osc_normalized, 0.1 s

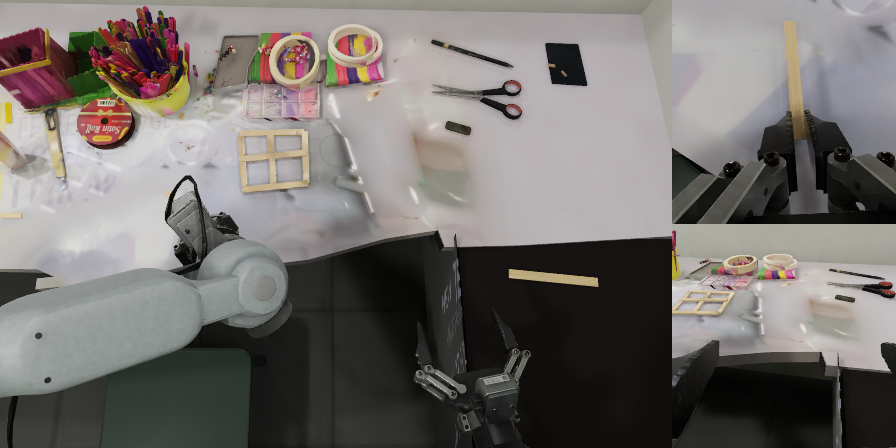R 421 -199 153, 95 16 -27, 17 -99 0, 100. L 576 178 47, 45 37 -81, 64 -77 0, 8. Camera 322 -13 854, 31 -4 -95, -1 -100 4

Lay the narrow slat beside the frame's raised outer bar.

[0.000, 0.000, 0.000, 0.000, 0.000, 0.000, -1.00, -0.006, -0.044, 0.004, 0.003, 0.001, -0.041, 1.00]
